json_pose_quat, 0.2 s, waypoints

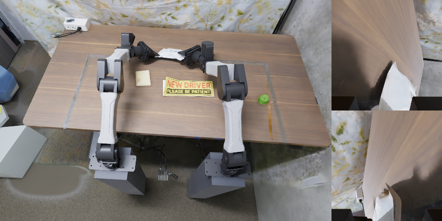R 604 -28 45, 72 57 -39, -30 -25 -92, 25. L 601 99 30, 52 -72 -46, 26 -38 89, 17. Camera -177 20 850, 47 1 -88, 5 -100 1
{"right": {"position": [0.604, -0.028, 0.045], "rotation": [0.497, -0.751, 0.359, -0.243], "gripper": 0.025}, "left": {"position": [0.601, 0.099, 0.030], "rotation": [0.495, 0.814, 0.258, 0.162], "gripper": 0.017}}

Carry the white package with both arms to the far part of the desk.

{"right": {"position": [0.595, -0.025, 0.036], "rotation": [0.489, -0.764, 0.357, -0.223], "gripper": 0.000}, "left": {"position": [0.595, 0.099, 0.025], "rotation": [0.486, 0.819, 0.271, 0.141], "gripper": 0.000}}
